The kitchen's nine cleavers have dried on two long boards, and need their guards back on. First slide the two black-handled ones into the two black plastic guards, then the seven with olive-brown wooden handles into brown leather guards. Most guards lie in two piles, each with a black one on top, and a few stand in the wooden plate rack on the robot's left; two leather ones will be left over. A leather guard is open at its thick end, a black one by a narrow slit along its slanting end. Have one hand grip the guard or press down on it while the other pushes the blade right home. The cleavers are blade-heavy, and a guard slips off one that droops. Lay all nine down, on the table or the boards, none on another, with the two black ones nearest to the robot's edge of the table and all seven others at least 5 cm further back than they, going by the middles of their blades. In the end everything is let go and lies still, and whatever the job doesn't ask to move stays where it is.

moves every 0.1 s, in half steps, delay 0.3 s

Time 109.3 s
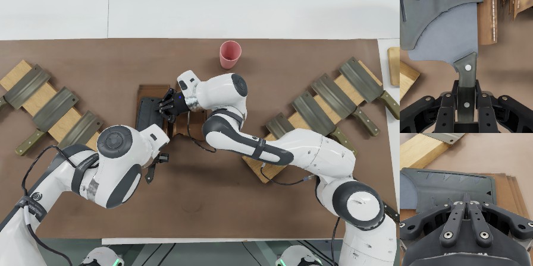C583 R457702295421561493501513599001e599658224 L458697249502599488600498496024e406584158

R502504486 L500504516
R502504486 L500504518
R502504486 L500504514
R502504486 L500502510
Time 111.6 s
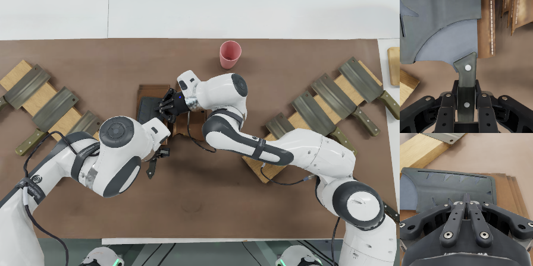C583 R457702295421561493501513599001e600657224 L458697253502599487600497497024e400585165

R526426494502508506500 L504502496
R550422493502510504500 L506502494508500500490
R570422487500512502500 L506504496516500500490
R580426481498512500500 L504504496522500500490
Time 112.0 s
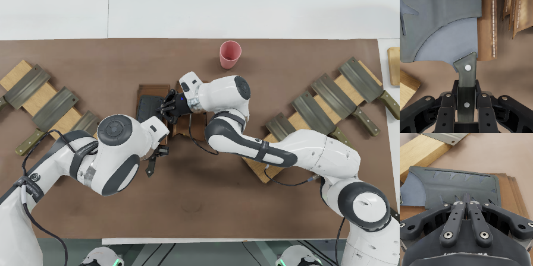C583 R460699294421561495503512599001e605654224 L458697254503599488600497497024e400585166

R588438471498514496540 L498494488526500502490
R588448463498516494540 L494482484530500504490
R587458455498516492540 L486472484534500508490
R564464461498514494540 L480474484530498510490
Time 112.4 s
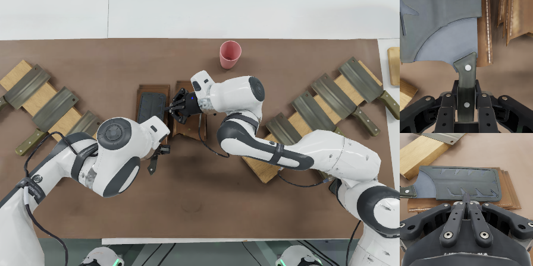C583 R471694294422562498507513599001e614649222 L460698256506600494600494496024e402585163

R564468461498514494536 L476474484528498510490
R566470461498516492523 L476474486524496508490
R574472461498518490511 L478474490522498504490
R560472467500514494500 L480482490516498504490
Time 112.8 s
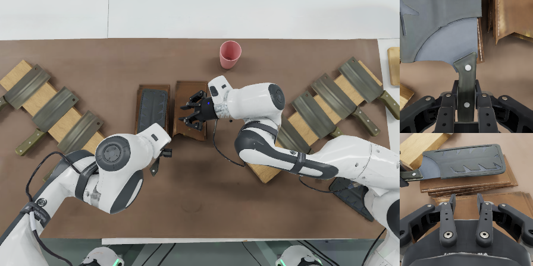C583 R483693289425566501514515598053e626642218 L461695256505600506600495495024e410583152

R564470465500516492500 L482490490512498502490
R568470463498516492500 L484496488508498502490
R576472459498518490500 L486500488506498500490
R560472467500514492500 L486500488
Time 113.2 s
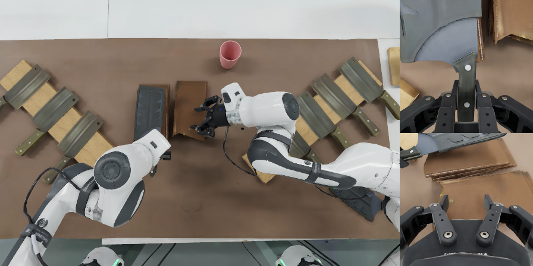C583 R494694285429570504522516596064e634635212 L460692256503599513600497495024e415583145

R564474467500516492500 L488500488
R566474465500516492500 L488500488
R574476461498518490500 L490500488
R556476467500514492500 L490500488
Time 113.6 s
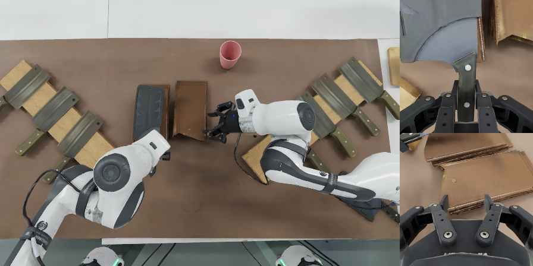C583 R507694280434575507530517594064e642628205 L460692256503599514600497495024e415583144

R562478465500516492500 L490500488
R566480463500516490500 L490500488
R574482461498518488500 L490500488
R558482467500514490500 L490498488506498500490
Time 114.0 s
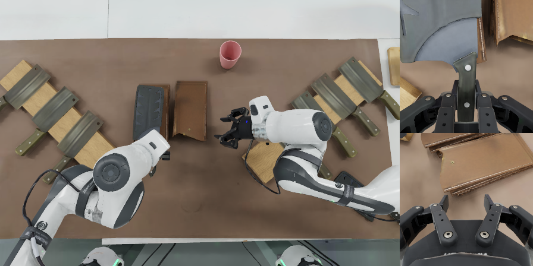C583 R518694276438578510537518591064e648622197 L460692256503599514600497495024e415583143

R564484465498514488500 L490494492506496502490
R568486463498516488500 L492490496506496502490
R576488459496518486500 L498490500
R560486467498514488500 L500490500
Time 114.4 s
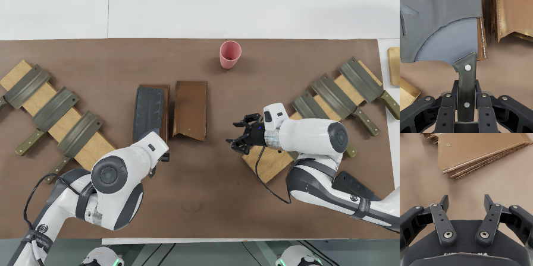C583 R528694272442581513543517588064e652618189 L459693255504599514600497495024e416583142

R562488465498514488500 L502492500
R566490463498516488500 L502494500
R574492461496518486500 L502494500
R558492467498514488500 L504494500
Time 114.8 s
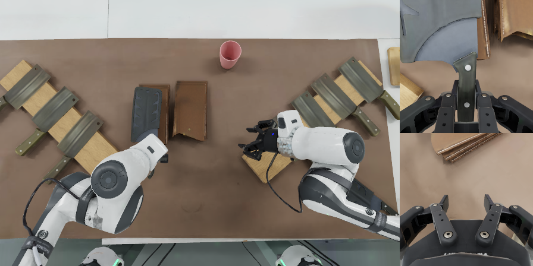C583 R539694268448584514550517585064e656614180 L458692255503599516600498495024e418584140

R562492467498514488500 L504494500
R566492465496516488500 L504494500
R576494461496518486500e503468418 L504494500
R558492469498514488500e497470432 L504494500
